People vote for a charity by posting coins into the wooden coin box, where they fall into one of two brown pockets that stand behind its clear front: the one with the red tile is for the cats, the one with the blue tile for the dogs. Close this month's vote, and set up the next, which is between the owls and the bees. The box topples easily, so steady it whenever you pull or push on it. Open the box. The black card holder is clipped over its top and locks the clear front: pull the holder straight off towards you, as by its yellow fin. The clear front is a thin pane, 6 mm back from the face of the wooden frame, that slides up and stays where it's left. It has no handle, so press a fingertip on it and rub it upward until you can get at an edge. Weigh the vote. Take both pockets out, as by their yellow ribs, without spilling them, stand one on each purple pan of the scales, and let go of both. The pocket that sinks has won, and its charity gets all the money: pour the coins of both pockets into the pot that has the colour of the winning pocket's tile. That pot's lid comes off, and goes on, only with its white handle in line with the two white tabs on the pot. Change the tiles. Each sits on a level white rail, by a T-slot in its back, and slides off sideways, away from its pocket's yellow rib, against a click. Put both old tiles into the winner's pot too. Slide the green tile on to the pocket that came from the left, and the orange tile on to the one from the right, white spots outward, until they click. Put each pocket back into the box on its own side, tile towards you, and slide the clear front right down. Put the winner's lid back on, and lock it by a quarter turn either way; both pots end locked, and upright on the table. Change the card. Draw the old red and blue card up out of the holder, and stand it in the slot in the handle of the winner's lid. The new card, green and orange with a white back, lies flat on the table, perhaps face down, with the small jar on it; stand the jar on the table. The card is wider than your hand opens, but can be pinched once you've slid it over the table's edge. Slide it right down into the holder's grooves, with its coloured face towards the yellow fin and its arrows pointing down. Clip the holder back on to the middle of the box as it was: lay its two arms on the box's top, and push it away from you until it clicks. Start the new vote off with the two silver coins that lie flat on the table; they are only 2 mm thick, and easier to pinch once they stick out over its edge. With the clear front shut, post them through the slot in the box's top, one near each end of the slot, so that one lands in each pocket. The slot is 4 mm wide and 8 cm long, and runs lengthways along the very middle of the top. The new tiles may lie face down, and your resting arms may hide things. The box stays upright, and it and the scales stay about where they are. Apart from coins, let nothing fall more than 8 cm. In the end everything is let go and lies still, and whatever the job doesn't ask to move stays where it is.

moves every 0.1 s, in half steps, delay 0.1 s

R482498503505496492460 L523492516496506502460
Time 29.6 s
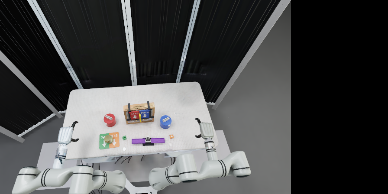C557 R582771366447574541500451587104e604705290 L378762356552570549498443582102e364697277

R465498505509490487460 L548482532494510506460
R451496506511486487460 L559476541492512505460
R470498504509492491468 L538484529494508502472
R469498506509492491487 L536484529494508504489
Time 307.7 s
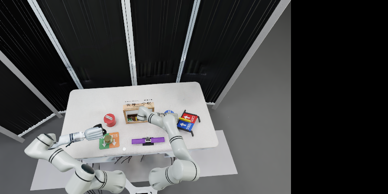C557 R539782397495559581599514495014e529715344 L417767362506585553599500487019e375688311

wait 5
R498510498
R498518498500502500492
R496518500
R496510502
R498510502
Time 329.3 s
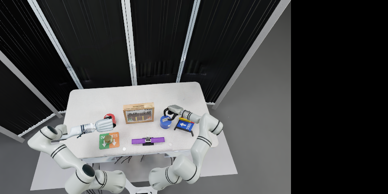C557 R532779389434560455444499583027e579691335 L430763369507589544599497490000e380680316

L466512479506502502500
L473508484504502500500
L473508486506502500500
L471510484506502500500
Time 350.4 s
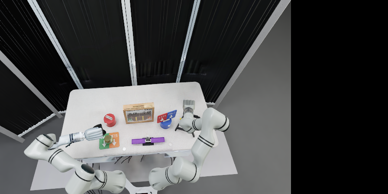C557 R564766393473596500518505598023e572666330 L417767361507585552599500487000e374688310

R522556498501528490500
R515548493498520494500
R512542495500518494500
R520544498503522492500
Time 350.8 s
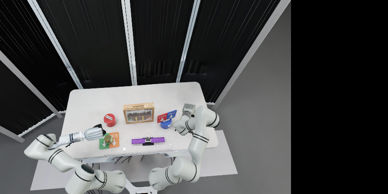C557 R568775393479598505534502594023e567676338 L417767361507585552599500487000e374688310

R513548491498520494500
R506524498500510498500
R504518500500508498500
R508520501500512496500
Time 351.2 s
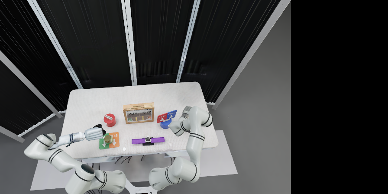C557 R570782392483598507543501590023e564684342 L417767361507585552599500487000e374688310

R506524496500510498500
R504518498500508498500
R506516498500508498500
R504514498500506498500
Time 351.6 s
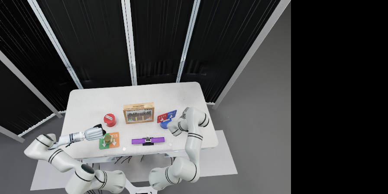C557 R572786391485599507549501587023e561689344 L417767361507585552599500487000e374688310

R504512498500506498500
R504514498500508498500
R504512498
R500506500
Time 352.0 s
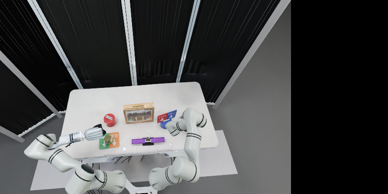C557 R573789391487599508552500585023e560692344 L417767361507585552599500487000e374688310

hold
hold
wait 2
R504512498
R506522496
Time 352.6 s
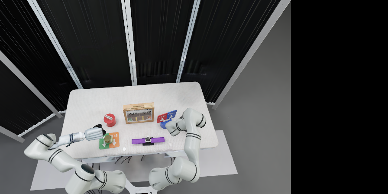C557 R573789391487599508552500585023e560693345 L417767361507585552599500487000e374688310

R508526495
R506520496
R504516496
R504510498
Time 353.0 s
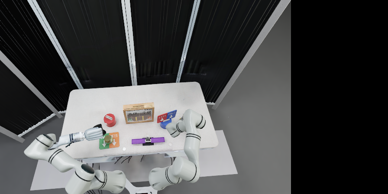C557 R574794391487599508553500585023e560696345 L417767361507585552599500487000e374688310

R504512498
R504514498
R504516494
R504510496
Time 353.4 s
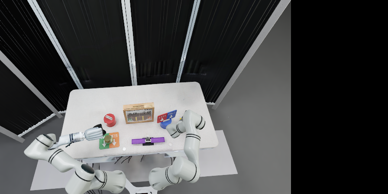C557 R575796390487599508553500585023e560698345 L417767361507585552599500487000e374688310

R502504498
hold
R500502500502500502475
R500502500502500502475
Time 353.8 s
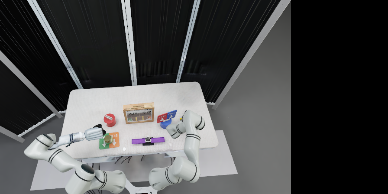C557 R575797390487599509553500585009e560699344 L417767361507585552599500487000e374688310

R502500498
hold
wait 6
R500476500 L524476530488492501530
R500450502 L548454558476484502530
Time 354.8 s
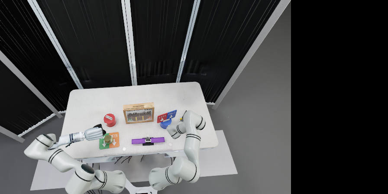C557 R575796389486599508553501585009e562697344 L418767362506588547599499490008e376684311

R496436506506488500497 L558436579476480504518
R494436504510476501497 L556438575474480504505
R496438498512468501497 L556438575474482504500
R496436498516466501497 L556438575474482504500
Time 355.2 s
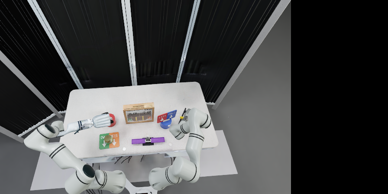C557 R573783389483598511540497592009e567687341 L430754377499596527600499505024e385669316

R498444498514470501497 L553452564478484504500
R498450500512474501497 L550464552482486505500
R498458500512478501497 L543474541484488505500
R496458498512478501497 L551480540484488503500
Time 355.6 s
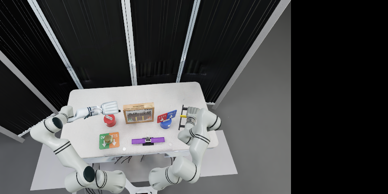C557 R572773389479596516521488597009e574680336 L441746388495599510599503516024e397660320

R496456498510476501497 L557488539482486503500
R498458500510476501497 L558492533484490503500
R496462498510478501497 L560498527484490503500
R494462496510478501497 L564506525482488505500
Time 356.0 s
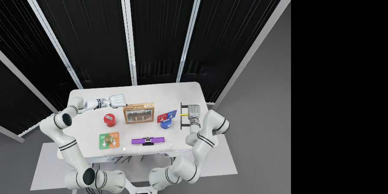C557 R571765388475595519505482598009e580675329 L452745395495600495596506525024e407658324

R494460498510476503497 L568508523482490505500
R496460498510476503497 L568508523484490503500
R498460498510476499497 L569512521484490503500
R498460498510476499497 L571512522482490505500
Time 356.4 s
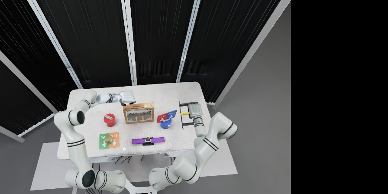C557 R570757387469593521489475596009e584670323 L467746399496598480594511534024e421660329

R496464494510478499497 L569512521482490505500
R495468490512478497497 L569512521484490505500
R491470489512478497497 L569514519482490505500
R496480494508488499497 L541510511490498503500
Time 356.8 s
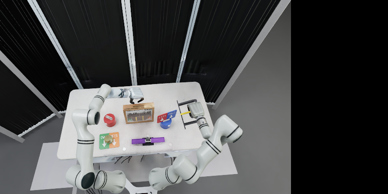C557 R568750385466591522474468591009e587668318 L481747404498594465589517542024e433666333

R486494475513488491497 L512510501
R474504452519482483497 L496506498
R463514437517482485497
R465518437517484485497
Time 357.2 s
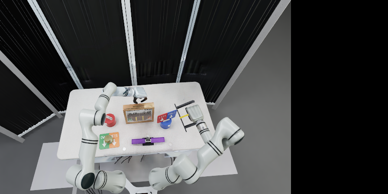C557 R564750377474592529460462583009e590674317 L483749404496593464590519540024e437670334

R472514454515488489497
R472516452515490489497
R468516445517488485497
R472516452513490491497
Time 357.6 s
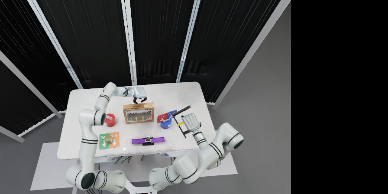C557 R558754366482591538448458574009e595687316 L482748404496593464590519540024e437669334

R474514452515490489497e522558470
R470518444517488483497e523564460
R472516452513488489497
R472514454515488489497
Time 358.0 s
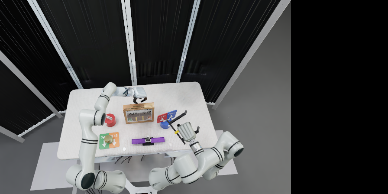C557 R553758356488588546438457565009e599699310 L482748404496593464590519540024e437669334

R470516446519488483497
R472516452513490489497
R470514453513488489497e507540456
R464518447520486481497e506544450
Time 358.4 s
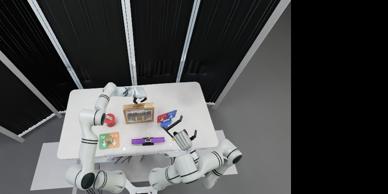C557 R548760346494583555428458555009e600709304 L482748404496593464590519540024e437669334

R471516456513490487497
R457510485511488489497
R439508505516482481497
R445506506511484487497
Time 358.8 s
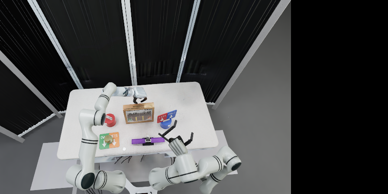C557 R539764341498577563417463543009e600715301 L482748404496593464590519540024e437669334

R449504516509486491497
R442502530511484489497
R433502535511482487497
R458500521507490490497
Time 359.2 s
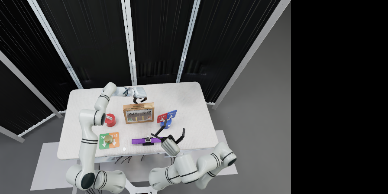C557 R528765346498573568410468531009e597717307 L482748404496593464590519540024e437669334

R456500521507490490497
R444502530511486487497
R431502533511482487497
R456500521507490492497
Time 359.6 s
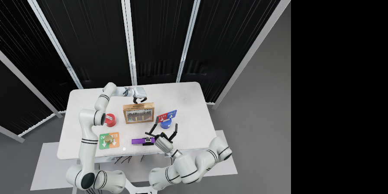C557 R517766351498569572405475521009e593718314 L482748404496593464590519540024e437669334

R456500521507490492497
R444502528509486487497
R433500533511482485497
R456500521507488492497
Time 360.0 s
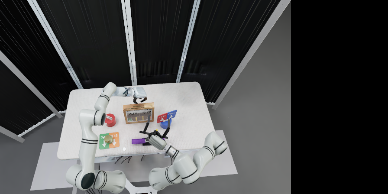C557 R507766356497565576402483511009e588717321 L482748404496593464590519540024e437669334

R456500523509490493497
R444502530511486487497e473494532
R437500531511484487497
R458500521507490490497
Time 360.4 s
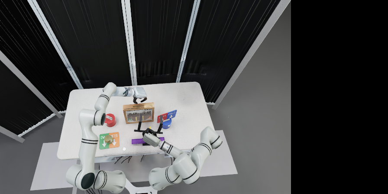C557 R497767361495561579401490501009e583715328 L482748404496593464590519540024e437669334

R465500517507492492497
R465500517507490492497
R467498517507492492497
R473498514504494494497
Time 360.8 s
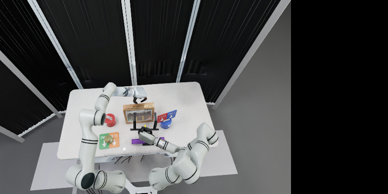C557 R491767364494558581400496495009e579714332 L482748404496593464590519540024e437669334

R477500510504494496497
R481500509502496496497
R483498507502496496497
R483496507
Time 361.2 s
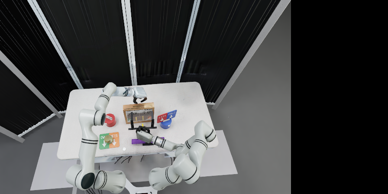C557 R487768366493558581400499492009e576713334 L482748404496593464590519540024e437669334

R485498509504496498497
R485498509504496498497
R490498505
R494498502
